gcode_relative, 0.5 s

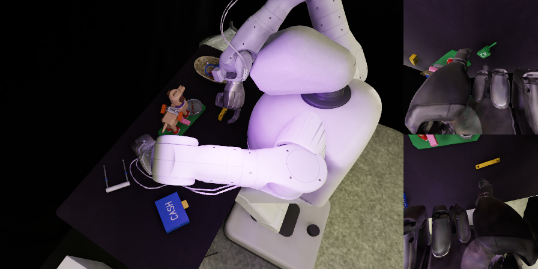R 309 -43 203, 40 5 -92, 54 -82 19, 85, tips -62 -46 201, -61 -149 200, -25 -77 96, -5 -81 91, 14 -87 80. L 520 219 51, 6 -19 -98, 100 5 6, 50, tips -47 66 199, -46 125 198, -22 72 103, -2 75 100, 16 82 87. Camera 62 534 1045, 27 -43 -86, -85 -53 0

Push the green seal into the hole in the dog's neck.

T1 G91 G1 X0.0 Y0.0 Z0.0 A0.0 B0.0 C0.0 S87.3
T2 G91 G1 X12.2 Y-2.5 Z-0.3 A11.6 B-4.0 C-28.2 S52.6
